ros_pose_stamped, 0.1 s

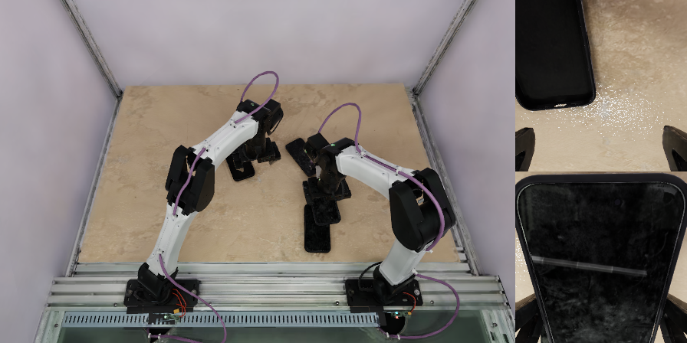R 260 -158 51, -4 -1 -100, 14 -99 1, 76. L 375 45 66, 0 0 -100, 25 -97 0, 87. Camera -157 28 950, 50 1 -87, 0 -100 -1
right_pose: {position: {x: 0.2596, y: -0.1584, z: 0.0506}, orientation: {x: 0.997, y: 0.069, z: -0.019, w: 0.005}}
right_gripper: {position: 0.0757}
left_pose: {position: {x: 0.3754, y: 0.0447, z: 0.0657}, orientation: {x: -0.992, y: -0.126, z: 0.001, w: 0.002}}
left_gripper: {position: 0.0865}

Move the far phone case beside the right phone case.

right_pose: {position: {x: 0.2500, y: -0.1302, z: 0.0606}, orientation: {x: 1.000, y: 0.028, z: -0.002, w: -0.003}}
right_gripper: {position: 0.0339}
left_pose: {position: {x: 0.4004, y: 0.0688, z: 0.0608}, orientation: {x: -0.990, y: -0.143, z: 0.006, w: 0.003}}
left_gripper: {position: 0.0878}
